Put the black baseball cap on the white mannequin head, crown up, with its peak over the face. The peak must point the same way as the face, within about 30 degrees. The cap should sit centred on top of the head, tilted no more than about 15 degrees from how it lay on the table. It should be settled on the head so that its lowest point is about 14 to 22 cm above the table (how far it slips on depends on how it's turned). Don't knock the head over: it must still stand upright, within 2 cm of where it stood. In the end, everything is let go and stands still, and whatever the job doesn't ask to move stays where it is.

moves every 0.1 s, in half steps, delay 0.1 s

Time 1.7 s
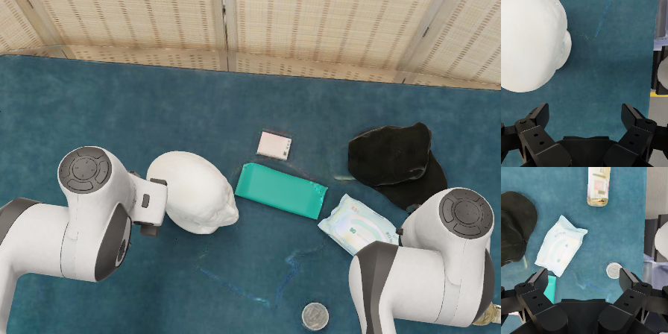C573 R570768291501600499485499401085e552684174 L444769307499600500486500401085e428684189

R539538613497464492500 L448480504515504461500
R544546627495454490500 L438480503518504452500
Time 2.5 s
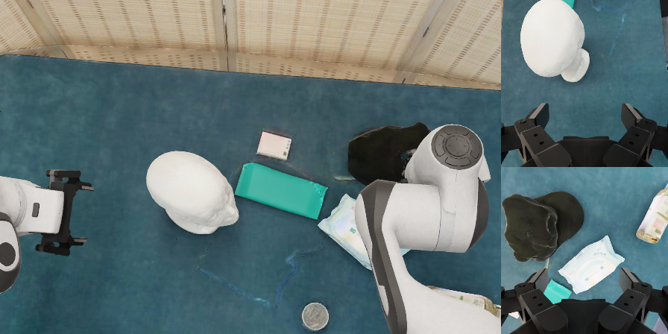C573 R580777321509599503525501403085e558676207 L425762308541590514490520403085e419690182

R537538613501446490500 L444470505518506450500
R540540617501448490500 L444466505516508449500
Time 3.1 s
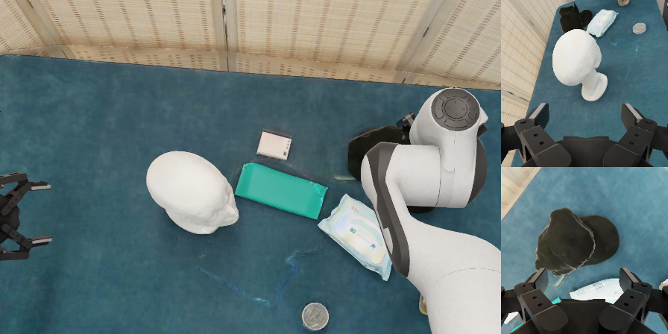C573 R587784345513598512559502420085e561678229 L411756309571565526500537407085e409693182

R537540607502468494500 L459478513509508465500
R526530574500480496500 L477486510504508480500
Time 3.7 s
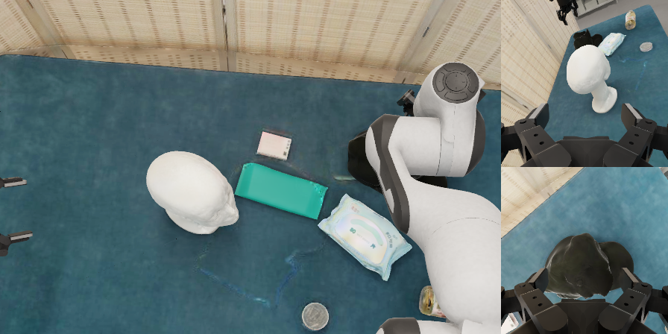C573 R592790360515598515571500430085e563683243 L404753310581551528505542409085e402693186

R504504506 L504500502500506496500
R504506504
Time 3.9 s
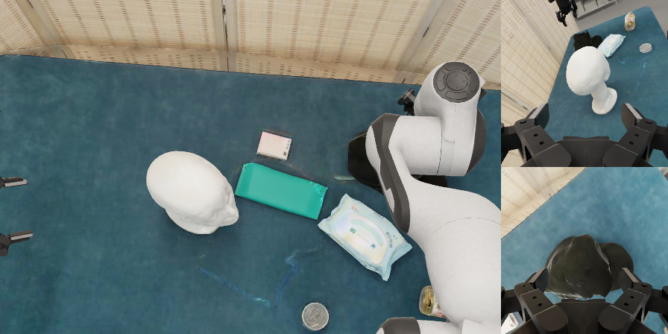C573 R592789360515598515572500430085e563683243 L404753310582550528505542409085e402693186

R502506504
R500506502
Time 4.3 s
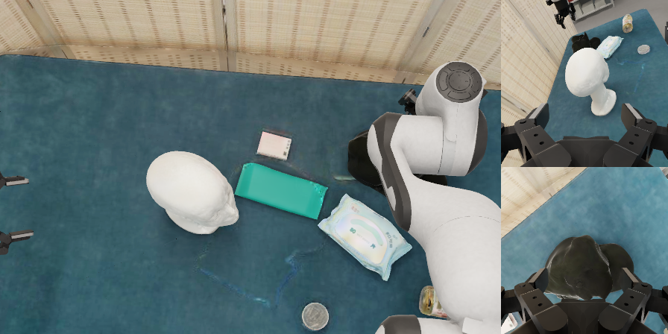C573 R593790361514598515572500431085e563684244 L405753310583550526503542409085e402692189

hold
hold
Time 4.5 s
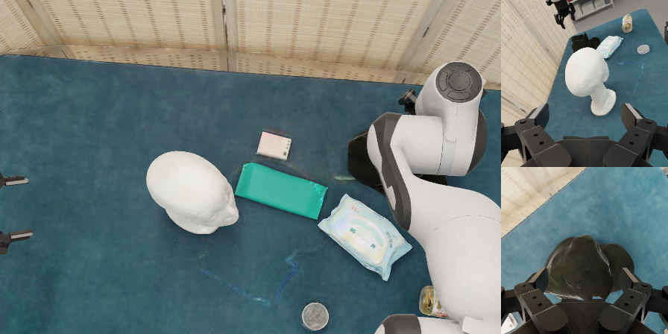C573 R593790361514598515572500431085e563684244 L404753310583550526503541409085e402692189

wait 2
R502522506504500496500
R507544511507500491500
R513580517515500483500
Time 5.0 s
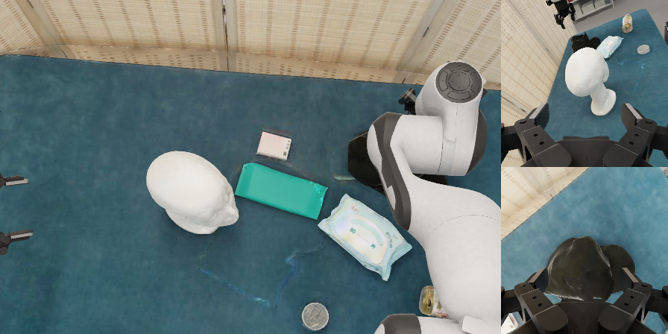C573 R593791362514597517573501432085e563684245 L404753310583550526503541409085e402692189

R520610518522502474500
R519616516522502474500
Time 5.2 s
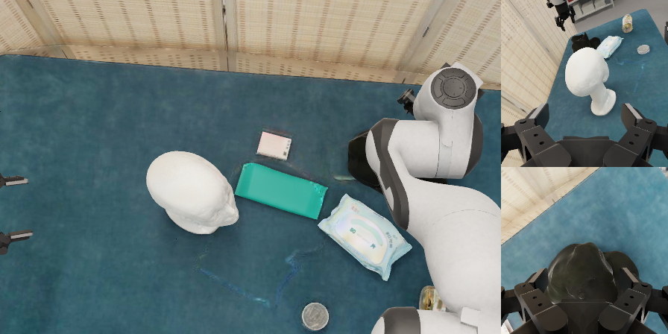C573 R595797365520595522573501432085e564686248 L404753310583550526503541409085e402692189

R513612515520502478500
R511588513513502487500
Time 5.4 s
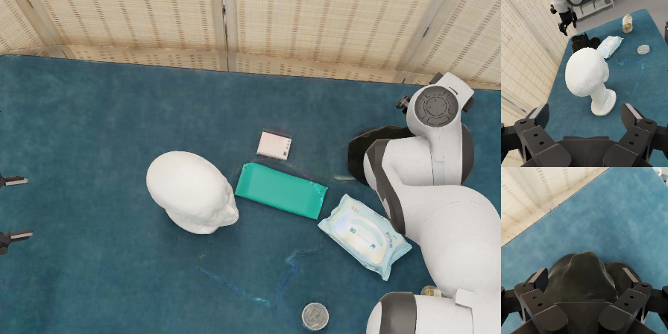C573 R596805366525593526574500432085e564688252 L404753310583550526503542409085e402692189

R511566513509504493500
R511546513506504496500
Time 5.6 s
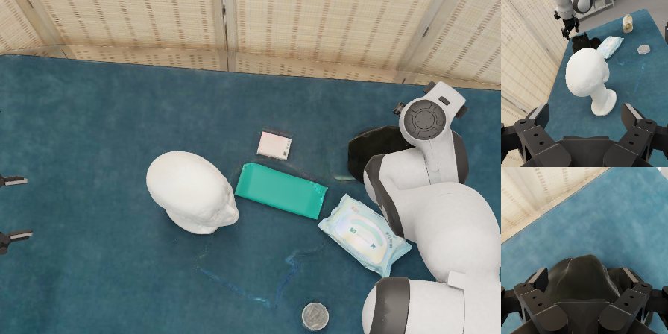C573 R597812366527592529574500433085e563691256 L404753310583550526504542409085e402692189

R511534515504504496500
R509524515
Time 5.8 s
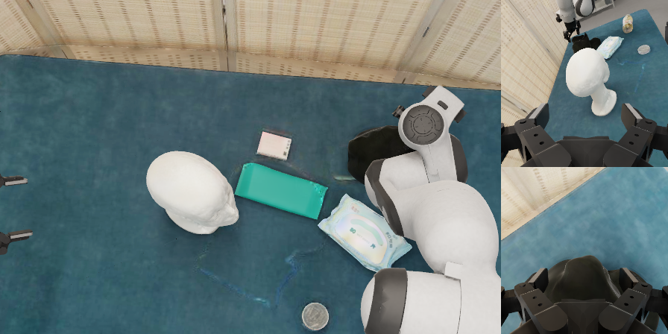C573 R598816367527591530574500432085e563693259 L404753310583550526504542409085e402692188

R505522516
R503514512
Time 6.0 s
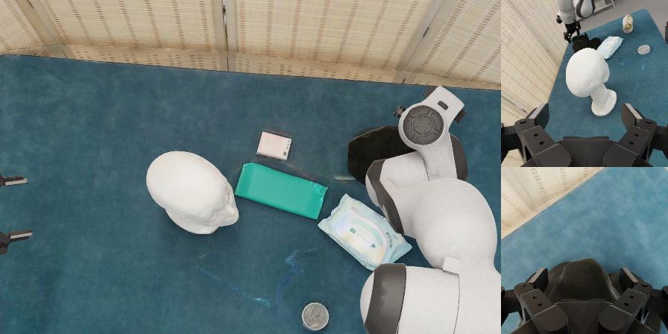C573 R599818368528591530574500432085e564694261 L404753310583550526504542409085e402692188

R501508508
R500504506
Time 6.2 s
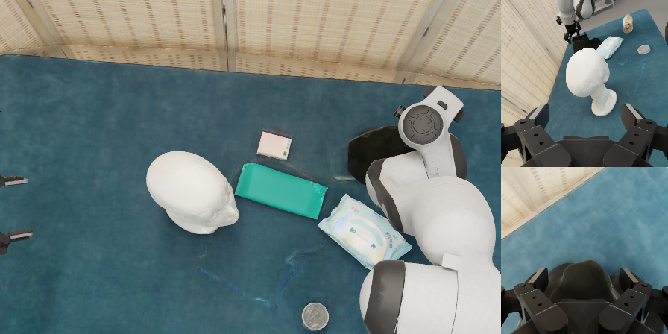C573 R599819368528591530574500432085e564695262 L404753310583550526504542409085e402692188

R498502504
hold
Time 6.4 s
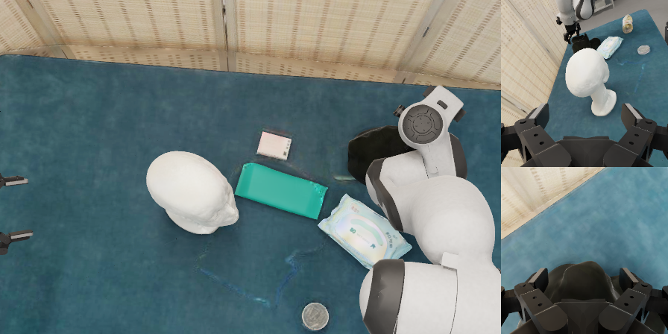C573 R599819369528591530574500432085e564695262 L404753310583550526503542409085e402692188

hold
hold
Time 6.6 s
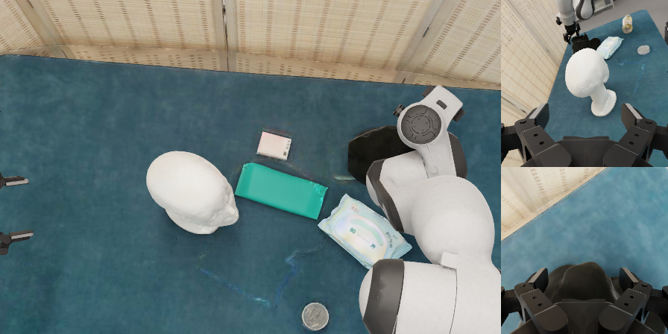C573 R599819369529591530573499432085e563695262 L405753310583550526503542409085e402692188

hold
R502500500500500500460
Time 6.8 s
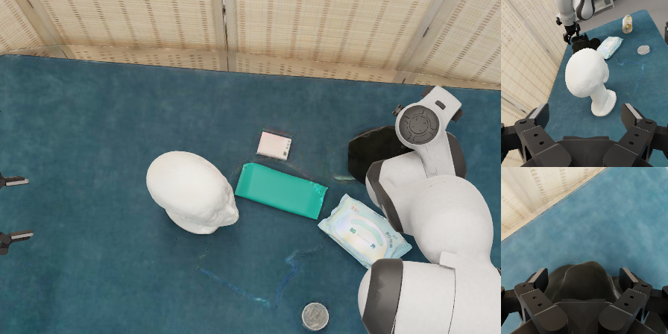C573 R599819369529591530573499431085e563695262 L405753310583550526503542409085e402692188

R502500500500500500460
R502498500500500500460
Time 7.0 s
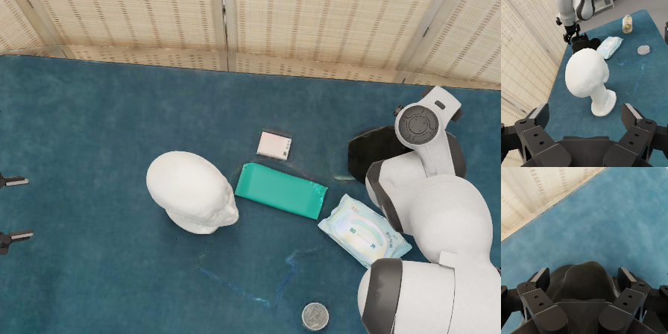C573 R599819369529591530573499431076e563695262 L405753310583550526503542409085e402692188

R502500500500500502460
R500500500500500502460
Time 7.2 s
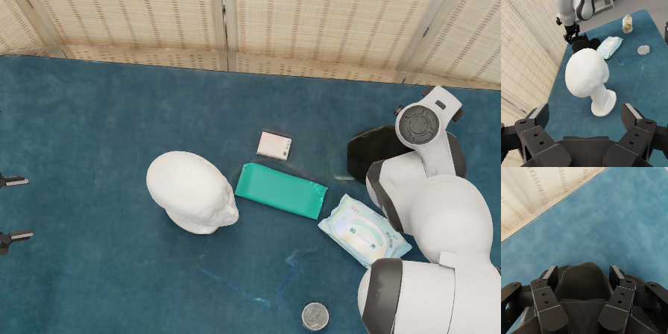C573 R599819369530591530573499431056e563695262 L405753310583550526503542409085e402692188

R500502498500500502460
R500502498500500502460
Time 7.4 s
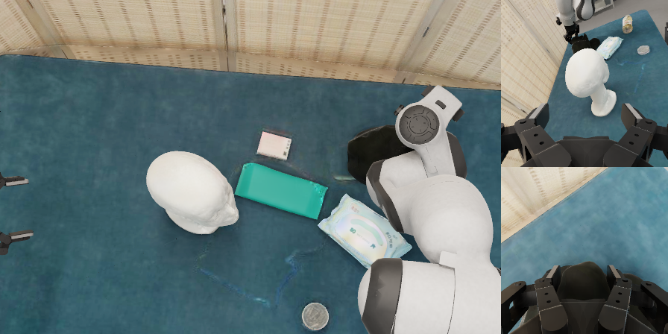C573 R599819369530591531573500431055e563695262 L405753310583550526504542409085e402692188

R500502498500500502460
R500502498500500502460
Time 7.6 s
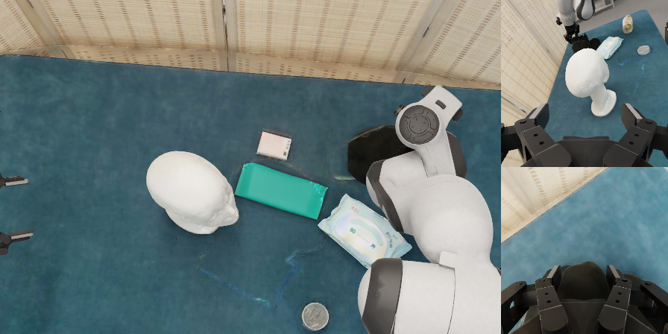C573 R599819369530591531573500431054e563695262 L404753310583550526504542409085e402692188

hold
hold
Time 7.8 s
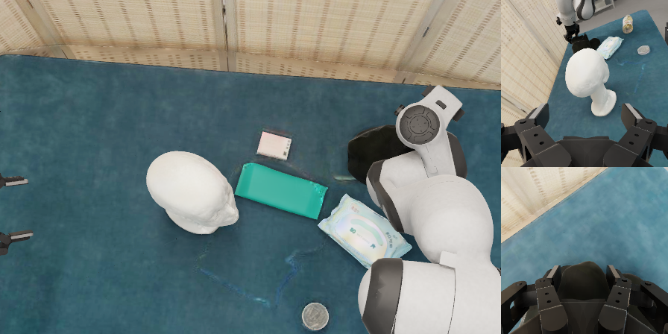C573 R600819369529591531573500431054e563695262 L404753310583550526504542409085e402692188

hold
hold
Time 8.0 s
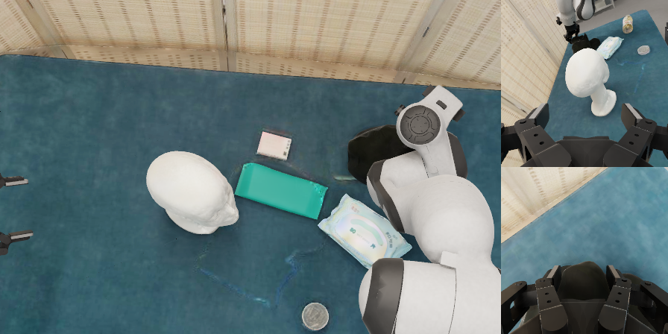C573 R600819369529591531572500431054e563695262 L404753310583550526504542409085e402692188

R498482496
R496464496
R494430497
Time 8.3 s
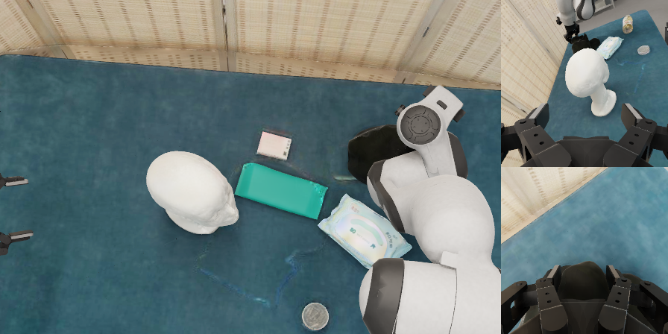C573 R600819369529591531572500431054e564695262 L404753310583550526504542409085e402692188

R490396495
R473364486
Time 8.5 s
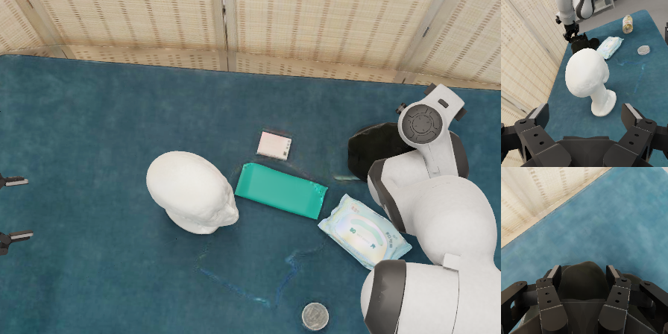C573 R599815370529590532572502431054e564693260 L404753310583550526504542409085e402692188

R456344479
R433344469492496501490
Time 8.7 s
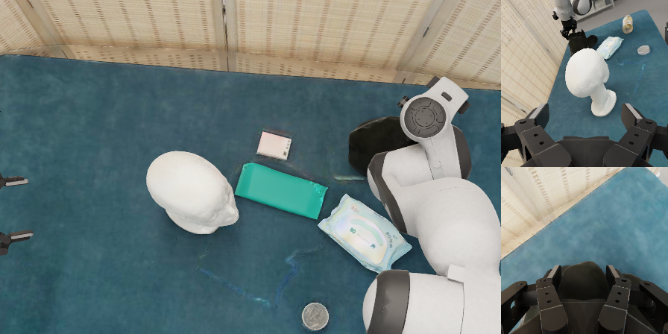C573 R598805371529590532572502430054e563690255 L404753310583550526504542409085e402692188

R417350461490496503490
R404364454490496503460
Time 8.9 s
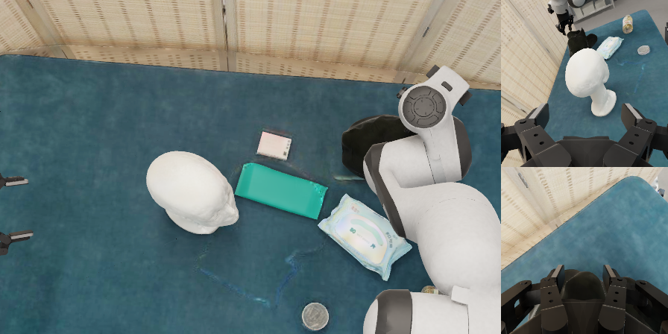C573 R593793371529590532572502431037e562686248 L404753310583550526504542409085e402692188

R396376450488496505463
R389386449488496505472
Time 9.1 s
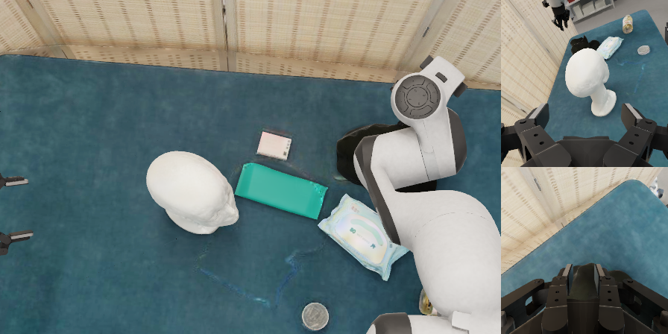C573 R586784369528591531572501431021e560683242 L404753310583550526504542409085e402692188

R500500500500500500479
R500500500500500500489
